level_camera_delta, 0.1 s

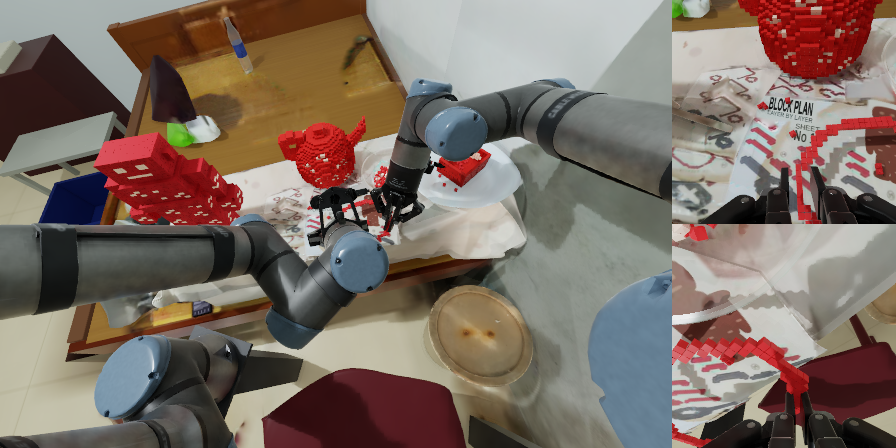R 50 600 305, -25 86 -45, 86 -1 -51, 8. L -83 570 295, -23 78 58, 96 9 25, 21. Camera 654, -12 88 47, 99 14 0

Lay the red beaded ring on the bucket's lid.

R512501487500486500492 L496501502501496499501
